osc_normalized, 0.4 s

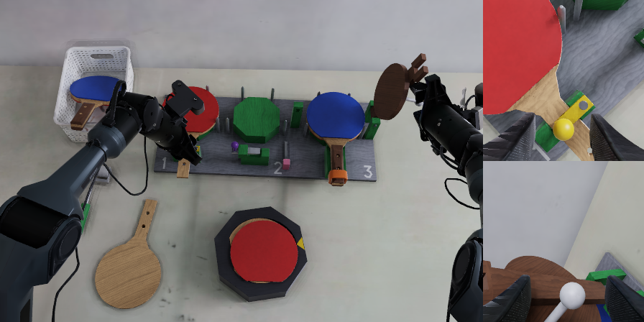R 548 -377 174, 84 18 -51, -44 -32 -84, 57. L 486 94 83, 27 -24 -93, -70 -71 -2, 45. Camera -2 -50 946, 46 2 -89, 4 -100 0

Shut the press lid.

[0.001, -0.004, 0.003, -0.011, -0.001, -0.014, 0.66, 0.000, 0.000, 0.000, 0.000, 0.000, 0.000, 0.08]
